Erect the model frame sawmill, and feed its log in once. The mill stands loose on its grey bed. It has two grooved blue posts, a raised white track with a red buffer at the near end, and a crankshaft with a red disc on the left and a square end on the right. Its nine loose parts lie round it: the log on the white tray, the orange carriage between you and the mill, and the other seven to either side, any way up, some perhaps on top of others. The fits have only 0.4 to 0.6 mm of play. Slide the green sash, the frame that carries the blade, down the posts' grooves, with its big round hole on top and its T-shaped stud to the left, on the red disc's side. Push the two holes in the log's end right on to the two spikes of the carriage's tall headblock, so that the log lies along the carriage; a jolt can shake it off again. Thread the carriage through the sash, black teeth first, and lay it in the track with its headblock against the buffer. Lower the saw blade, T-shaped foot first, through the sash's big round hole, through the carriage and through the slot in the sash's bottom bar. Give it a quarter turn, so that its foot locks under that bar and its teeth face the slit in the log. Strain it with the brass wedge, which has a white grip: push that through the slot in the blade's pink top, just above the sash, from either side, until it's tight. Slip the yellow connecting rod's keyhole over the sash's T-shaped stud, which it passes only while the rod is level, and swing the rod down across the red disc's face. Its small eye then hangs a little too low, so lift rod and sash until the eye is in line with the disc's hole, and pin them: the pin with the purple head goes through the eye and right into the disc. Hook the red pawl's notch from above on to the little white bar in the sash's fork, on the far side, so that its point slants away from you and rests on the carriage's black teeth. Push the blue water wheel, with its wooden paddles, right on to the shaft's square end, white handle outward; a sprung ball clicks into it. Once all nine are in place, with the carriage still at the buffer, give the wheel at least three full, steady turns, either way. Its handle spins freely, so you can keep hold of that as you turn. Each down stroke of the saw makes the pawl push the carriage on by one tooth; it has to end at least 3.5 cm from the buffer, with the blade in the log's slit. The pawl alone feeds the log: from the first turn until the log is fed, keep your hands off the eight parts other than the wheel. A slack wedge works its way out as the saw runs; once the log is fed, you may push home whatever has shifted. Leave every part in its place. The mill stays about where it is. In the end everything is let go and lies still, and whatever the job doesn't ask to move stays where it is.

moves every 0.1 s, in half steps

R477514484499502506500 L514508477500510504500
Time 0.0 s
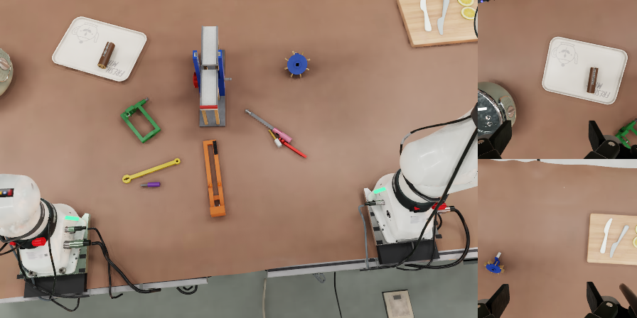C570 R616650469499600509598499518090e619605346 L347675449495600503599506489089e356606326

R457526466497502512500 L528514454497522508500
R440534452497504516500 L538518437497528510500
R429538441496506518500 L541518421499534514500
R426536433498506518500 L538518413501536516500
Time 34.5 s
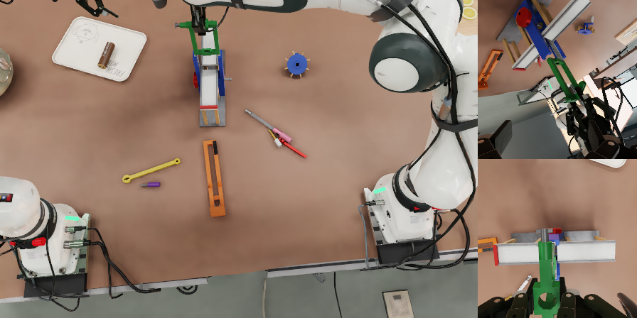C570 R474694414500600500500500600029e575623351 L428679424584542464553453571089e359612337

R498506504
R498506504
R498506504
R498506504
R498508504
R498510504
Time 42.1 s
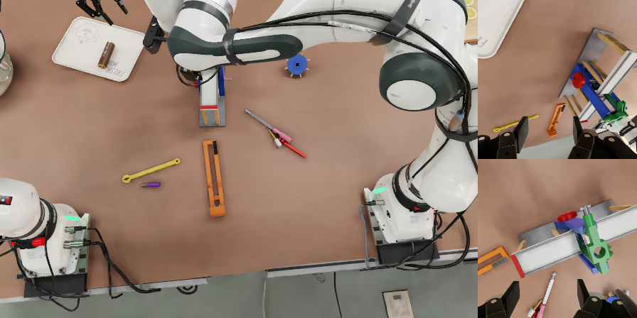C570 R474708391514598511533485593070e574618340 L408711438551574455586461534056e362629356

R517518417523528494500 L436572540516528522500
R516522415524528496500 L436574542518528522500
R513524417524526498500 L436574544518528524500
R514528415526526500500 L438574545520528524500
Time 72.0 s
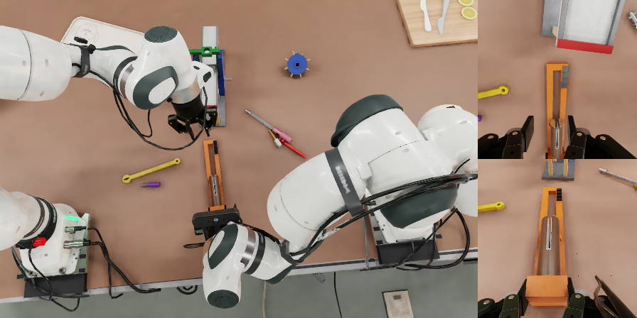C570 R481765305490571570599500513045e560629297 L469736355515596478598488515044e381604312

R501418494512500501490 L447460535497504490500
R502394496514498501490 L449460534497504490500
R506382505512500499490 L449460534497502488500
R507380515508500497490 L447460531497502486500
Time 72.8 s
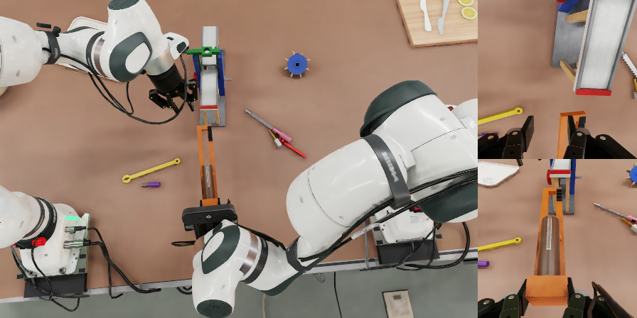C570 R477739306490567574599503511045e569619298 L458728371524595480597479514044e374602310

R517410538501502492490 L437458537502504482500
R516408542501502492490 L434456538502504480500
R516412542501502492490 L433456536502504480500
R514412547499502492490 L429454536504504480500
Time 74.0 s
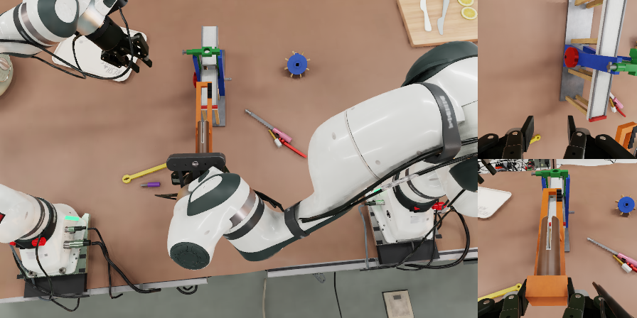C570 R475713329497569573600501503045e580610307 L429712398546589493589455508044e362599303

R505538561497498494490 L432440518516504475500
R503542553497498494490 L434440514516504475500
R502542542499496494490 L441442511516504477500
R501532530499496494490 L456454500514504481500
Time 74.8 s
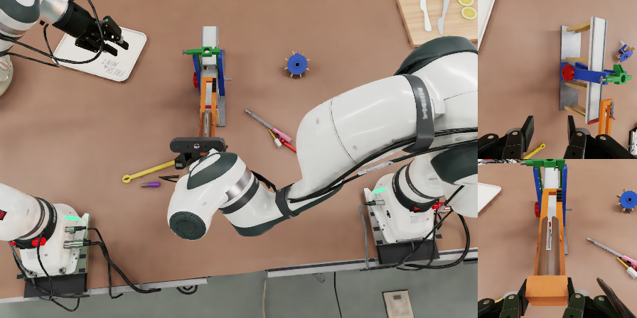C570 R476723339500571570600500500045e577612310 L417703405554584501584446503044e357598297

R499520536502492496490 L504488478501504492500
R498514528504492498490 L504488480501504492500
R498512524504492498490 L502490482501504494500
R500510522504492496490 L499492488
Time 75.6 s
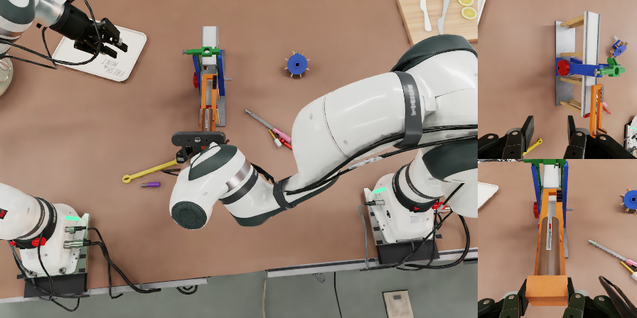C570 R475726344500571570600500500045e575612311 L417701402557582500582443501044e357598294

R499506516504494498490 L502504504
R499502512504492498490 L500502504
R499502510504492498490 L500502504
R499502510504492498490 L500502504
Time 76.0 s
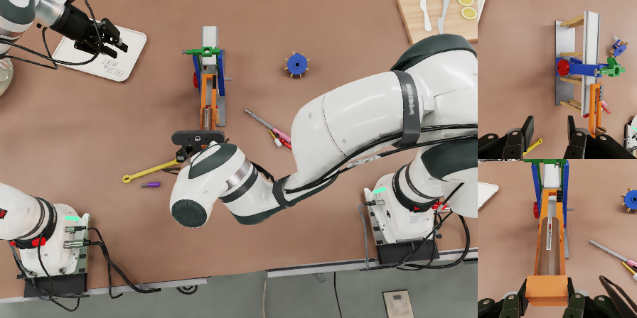C570 R475727345500571570600500501045e575613311 L417701402557582500582443501044e357598294

R501500510504494498490 L500502504
R501500508502494498490 L500502504
R501500506 L500502504
L500502504
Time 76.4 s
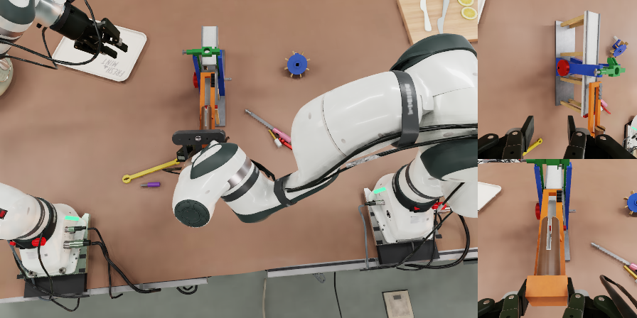C570 R475727346499570571600499503045e575613311 L417701402557582500582443501044e357598294

L500502504
R502496498 L500502504
R502494498 L500502504
R502494498 L502502504
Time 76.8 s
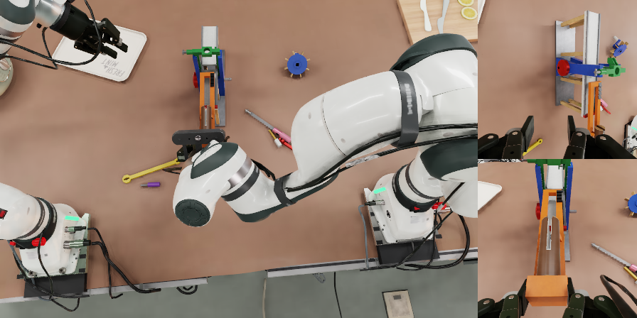C570 R475727346498570571600499504045e575613312 L417701402557582500582443501044e357598294

R502494498 L502502504
R502496498 L502502504
R502496498 L502500504
L501498506
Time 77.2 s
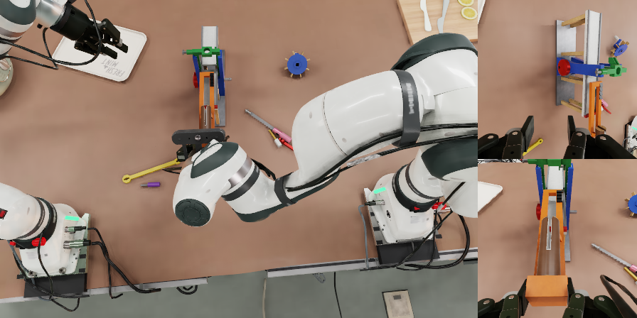C570 R475727346498570571600499504045e576612312 L417702402557582500582443501044e357598295

L502498504
L500498504
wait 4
R499502508
R501502514
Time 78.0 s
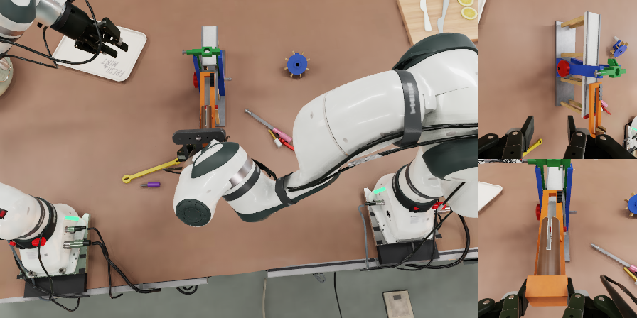C570 R475727347498570571600499504045e576612312 L417701402557582500582443501044e357598295

R500502520502502500490
R500504524
R498504526
R498506528502498502490
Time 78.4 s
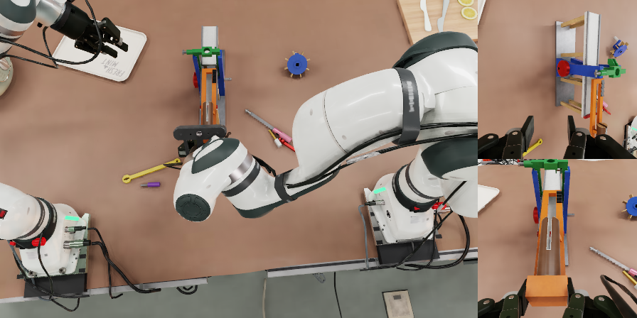C570 R476727350499570572600499502045e576612312 L417701402557582500582443501044e357598295

R496506522
R497506516
R497504510
R495502508
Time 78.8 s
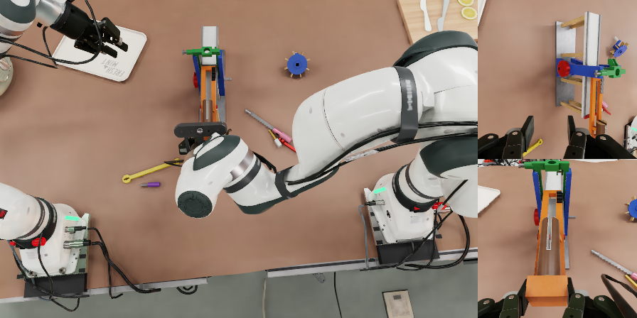C570 R476727352498569572600499503045e576612312 L417701402557582500582443501044e357598295

R495500508
R497500506
R500502504
R500502502
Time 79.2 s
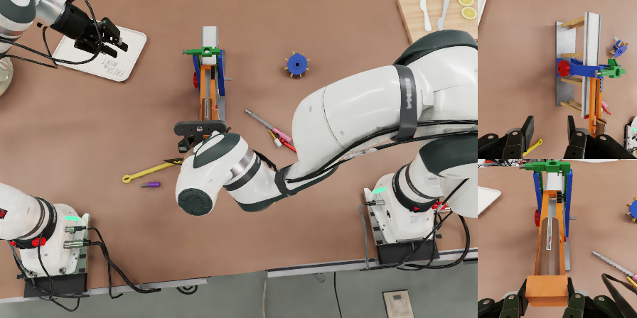C570 R476727353498569572600499504045e576612313 L417701402557582500582443501044e357598295

hold
R500500500
R500500502
hold
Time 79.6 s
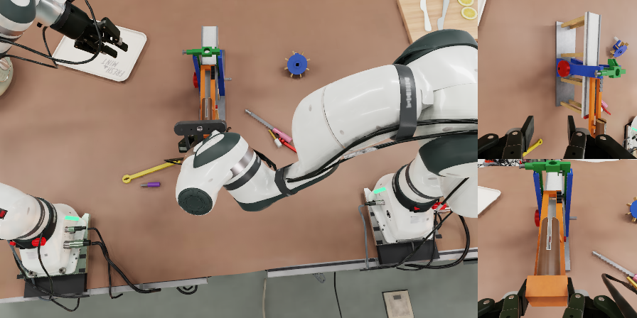C570 R476727353498569572600499504045e576612313 L417701402557582500582443501044e357598295

hold
R500500502
hold
R500500502
R500500504
R499500506
R499500506
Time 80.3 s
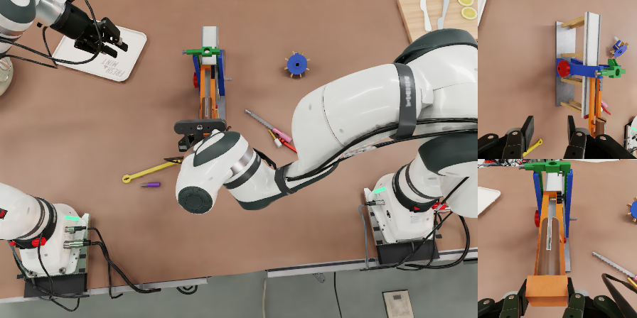C570 R476727354498569572600499503045e576612313 L417701402557582500582443501044e357598295

R499500508
R499500508
R499500508
R499500508
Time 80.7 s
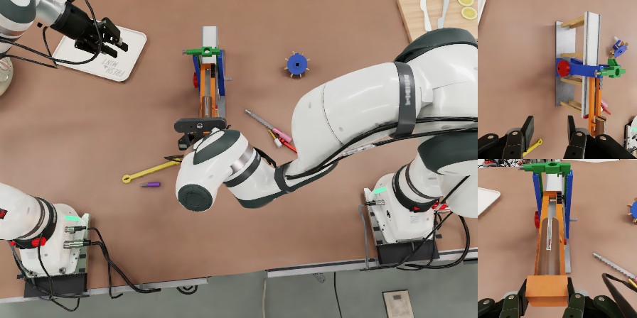C570 R475727355498569572600500503045e576612314 L417701402557582500582443501044e357598295

R501500508
R501500508
R501500508
R501500508
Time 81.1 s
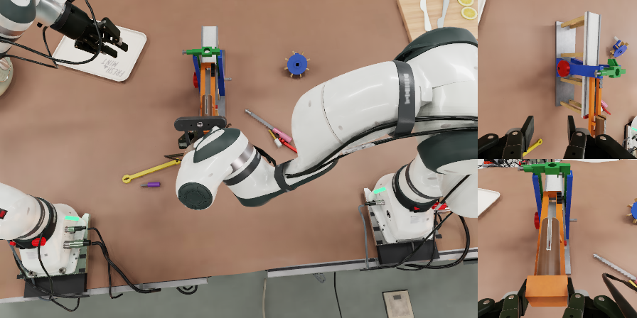C570 R475727356498569572600500503045e576612314 L417701402557582500582443501044e357598295

R501500508
R499500506
R499500506
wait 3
R501500516500500496490
R501500530
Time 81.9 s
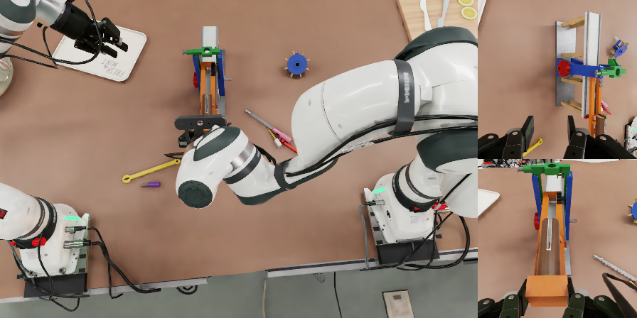C570 R476727357498569572600500503045e576612314 L417701402557582500582443501044e357598295

R500500544501500494490
R498500550501500494490
R495502552501500492490
R494502550503500492490
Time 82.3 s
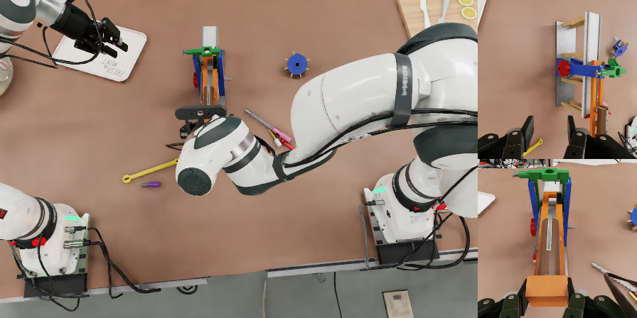C570 R477727364500569572600498503045e576612316 L417701402557582500582443501044e357598295

R492502549503500492490
R491502551503502492490
R489504555503502492490
R489506557503502492490
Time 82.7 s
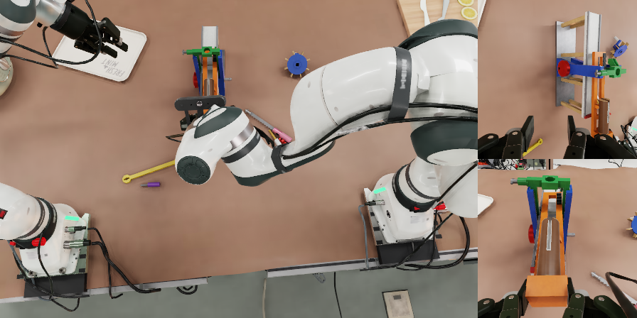C570 R477726370501569572600495504045e576612318 L417701402557582500582443501044e357598295

R489510559503504492490
R489512559503504492490
R489512559503504492490
R491512559503504492490
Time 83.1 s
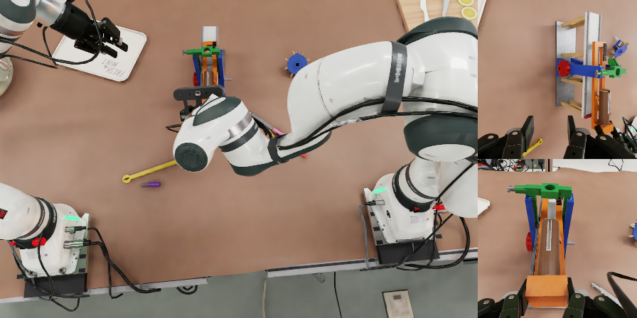C570 R476726376502569572600493504045e574613319 L417701402557582500582443501044e357598295

R492512545503504492490
R492512543503504492490
R492512539503504492490
R492510539503504492490
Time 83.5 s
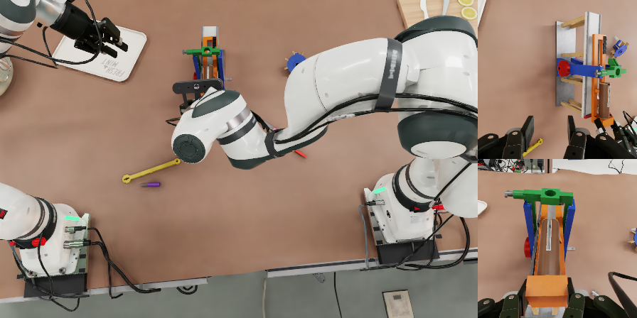C570 R476726381503569572600492504045e573614320 L417701402557582500582443501044e357598295

R493510534503504494490
R493514530503504494490
R494518526502504496490
R494520522500504496490
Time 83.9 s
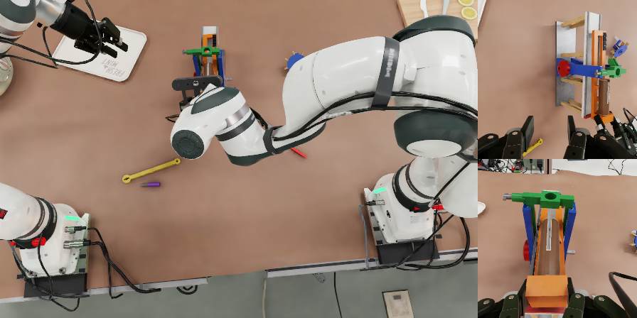C570 R476727383504569572600491503045e573615321 L417701402557582500582443501044e357598295

R494522520500504496490
R494522518500504496490
R495522516500504496490
R495524516500504496490
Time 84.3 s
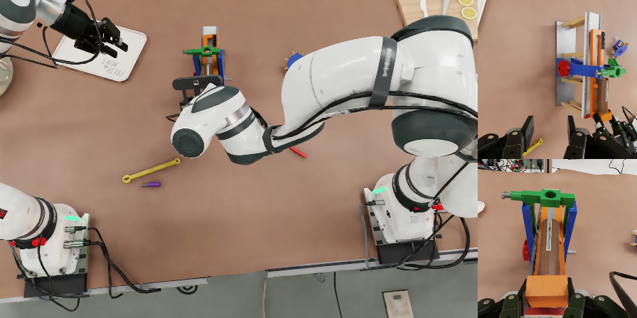C570 R476728384504569572600491503045e572615322 L417701402557582500582443501044e357598295

R495524514500504496490
R495522514500504496490
R493518513502504496490
R493516513502504496490
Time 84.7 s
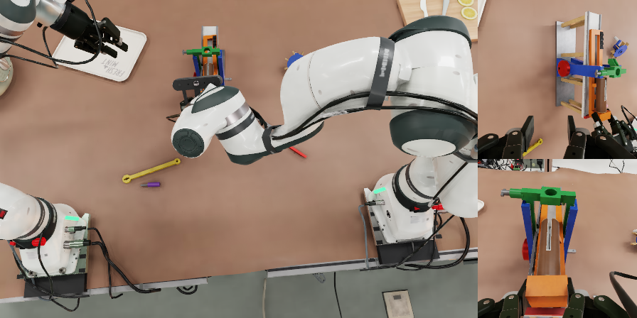C570 R476729384504569572599491504045e572615322 L417701402557582500582443501044e357598295

R493516511502504496490
R493514511
R493514509
R495510506
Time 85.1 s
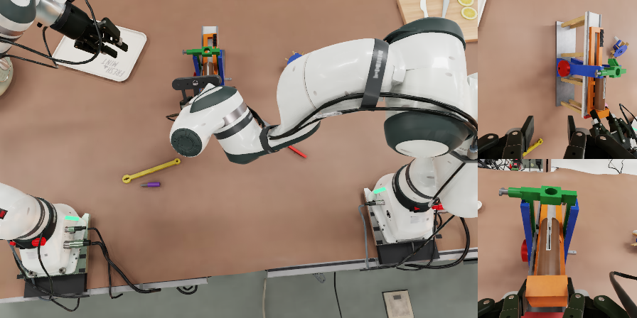C570 R476730386505569572599490503045e570616322 L417701402557582500582443501044e357598295

R496504500
R496498496
R499496492
R501496492
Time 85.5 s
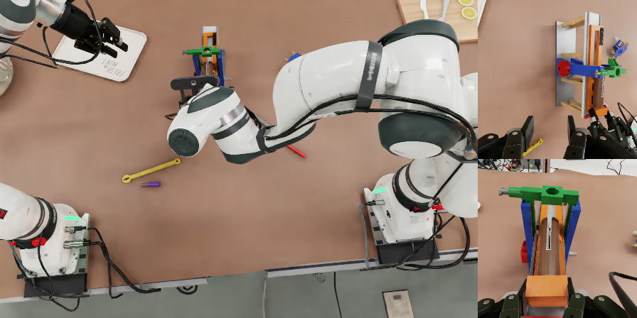C570 R475731387506568573599489502045e569618322 L417701402557582500582443501044e357598295

R501496492
R503496492
R503496494
R502498498
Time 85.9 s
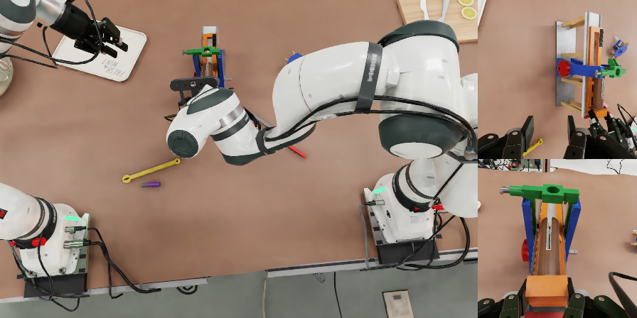C570 R475731386506568573599489502045e569618322 L417701402557582500582443501044e357598295

R504498500
R504498500
R504498500
R502498500
R502498500
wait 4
R500498500
R498498500
R496500500
R494500499500498500490
R492502499
R490502499500496500490
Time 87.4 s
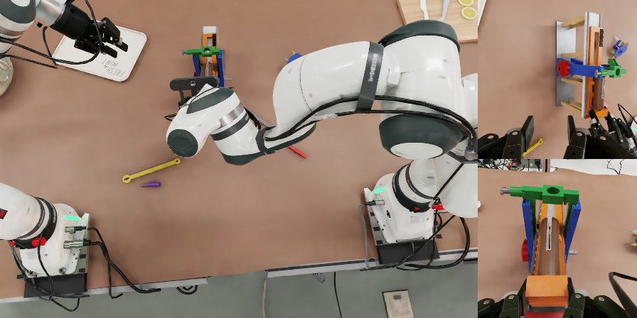C570 R475731386507568573599489502045e569618322 L417701402557582500582443501044e357598295

R488502499
R488502499500496502490
R490502499499496506490
R492504499499496508490
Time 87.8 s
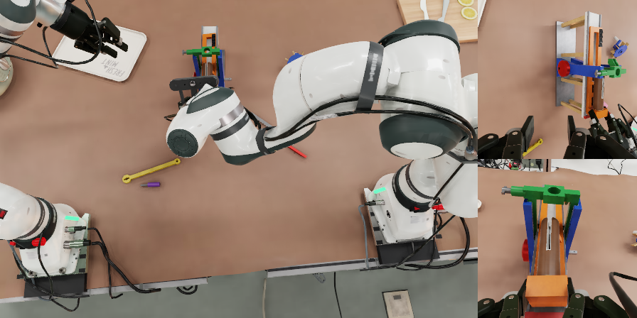C570 R475731386506569573599488502045e569618322 L417701402557582500582443501044e357598295

R494504497499498510490
R496506498499498512490
R496508496501498514490
R498508496501498516490
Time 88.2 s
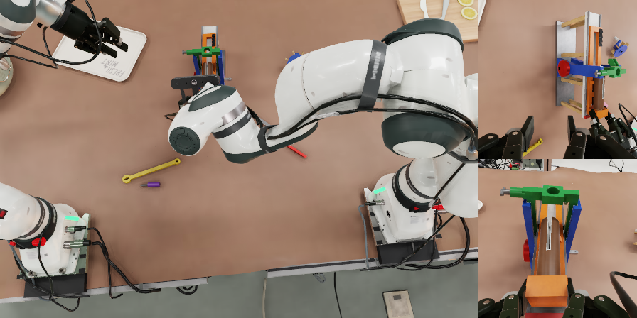C570 R475731386505569572600491502045e570617322 L417701402557582500582443501044e357598295

R500510496503498516490
R503510494503498516490
R503508492503498514490
R501508490501498510490
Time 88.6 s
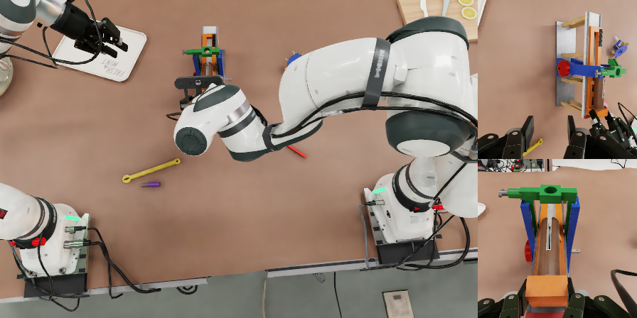C570 R475731386501569572600496502045e571616322 L417701402557582500582443501044e357598295

R501508488501500508490
R501508486501500506490
R501508486503500506490
R501508488503500506490
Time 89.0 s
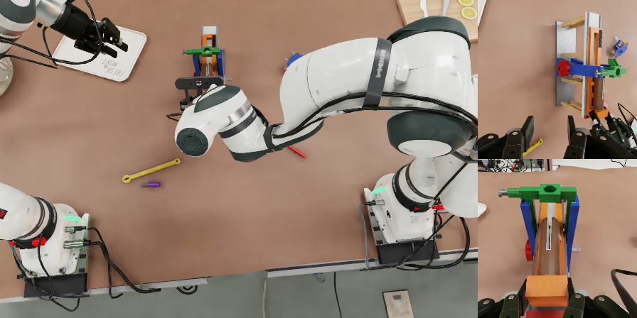C570 R475731385501570572600497502045e571616322 L417701402557582500582443501044e357598295

R501508490503500506490
R501506492503498506490
R502506496
R502504498
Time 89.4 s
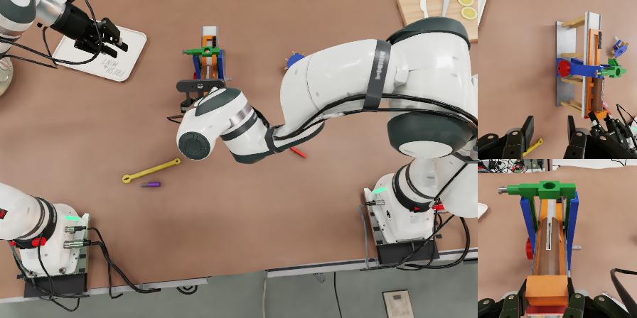C570 R475732384500569572600498502045e571616321 L417701402557582500582443501044e357598295

hold
hold
hold
hold
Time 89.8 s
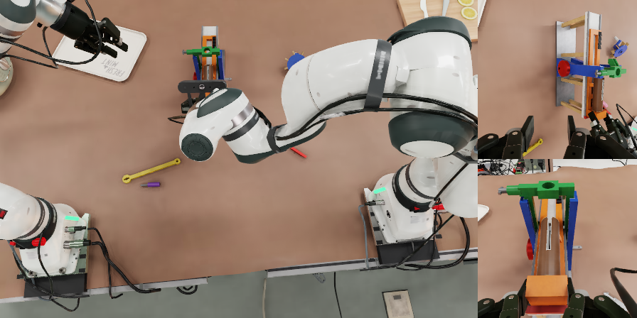C570 R475732384498568573600500502045e572615321 L417701402557582500582443501044e357598295

hold
hold
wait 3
R498500500498500498514
R498500500498500498514
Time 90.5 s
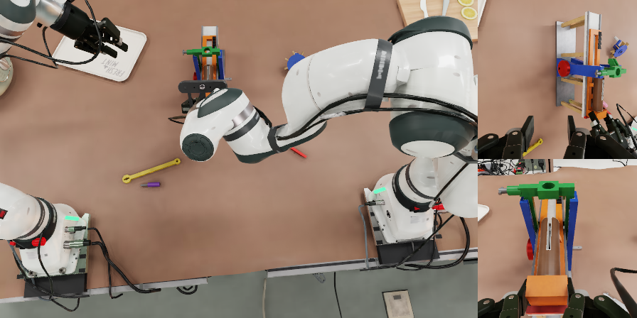C570 R475732384498568573600500502045e572615321 L417701402557582500582443501044e357598295

R498500500498500498514
R498500500498500498511
hold
hold
